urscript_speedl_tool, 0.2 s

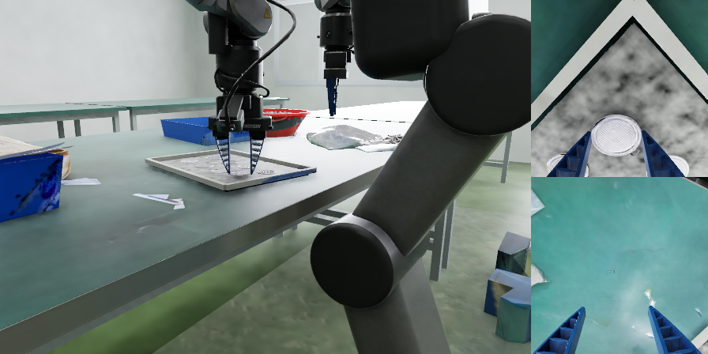R 172 68 1045, 0 100 0, -24 0 -97, 55. L -50 164 784, 0 100 1, -100 0 7, 41. Camera 191, 0 23 97, 100 0 0

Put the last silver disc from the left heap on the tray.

speedl(in_tool([0.000, 0.000, 0.000, 0.00, 0.00, 0.00]), a=5) # right
rq_move(114) # right
speedl(in_tool([0.000, 0.000, 0.000, 0.00, 0.00, 0.00]), a=5) # left
rq_move(162) # left
